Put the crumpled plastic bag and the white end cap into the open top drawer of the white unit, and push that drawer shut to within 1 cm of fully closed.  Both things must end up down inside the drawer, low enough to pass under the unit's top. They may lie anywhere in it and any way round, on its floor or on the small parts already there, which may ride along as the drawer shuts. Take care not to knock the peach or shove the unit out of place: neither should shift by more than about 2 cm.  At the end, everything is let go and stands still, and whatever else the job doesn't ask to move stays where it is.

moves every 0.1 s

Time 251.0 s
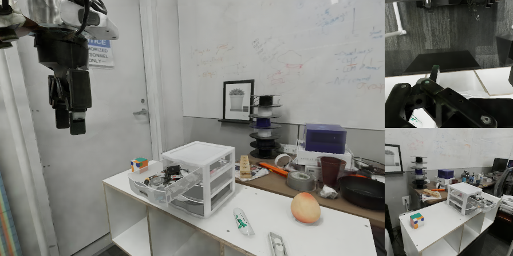C511 R445520329493600494426498567088e374428243

R508504503500498500474
R517509505500496500474
R530515509501493499476
R541520512501491499486
R546520512501490499500
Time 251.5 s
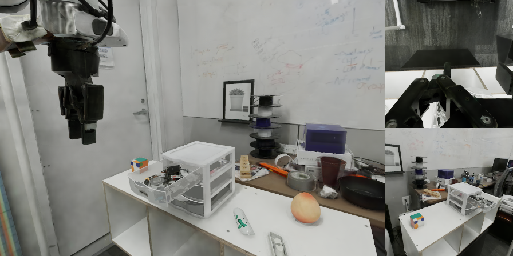C511 R450524331493600495423498563061e378427246

R549521512500489499500
R552520512500489499500
R553520512500488499500
R543515510500491499500
R544516509500491499500
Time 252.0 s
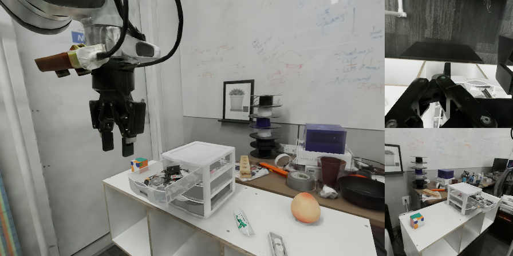C511 R464531335494600496416497554061e389424257

R546516510500490498500
R551518510500489498500
R543514508500491498500
R544516508500491499500
R546517509500490498500
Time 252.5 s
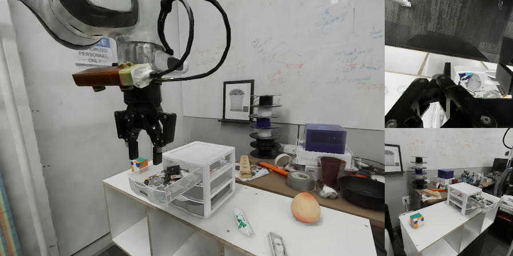C511 R477538338495600496411497545061e398424267

R550519511501489498500
R542515509501491499500
R543517511501491499500
R544517513501490499500
R548519515502490500500
